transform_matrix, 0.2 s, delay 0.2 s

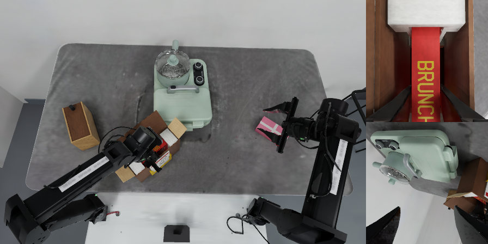R 289 -271 300, 46 64 -62, -89 28 -36, 58. L 216 103 122, 27 -28 -92, -73 -68 -1, 26. Camera 4 11 941, 39 -3 -92, 2 -100 4
right matrix: 0.058 -0.888 0.456 0.289 -0.719 0.279 0.637 -0.271 -0.693 -0.365 -0.622 0.300; gripper: 0.058
left matrix: 0.629 -0.729 0.269 0.216 -0.675 -0.684 -0.276 0.103 0.386 -0.008 -0.923 0.122; gripper: 0.026

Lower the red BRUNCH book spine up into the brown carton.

right matrix: 0.058 -0.889 0.455 0.289 -0.718 0.279 0.637 -0.271 -0.693 -0.364 -0.622 0.299; gripper: 0.057
left matrix: 0.621 -0.735 0.273 0.218 -0.671 -0.678 -0.300 0.098 0.405 0.003 -0.914 0.123; gripper: 0.000
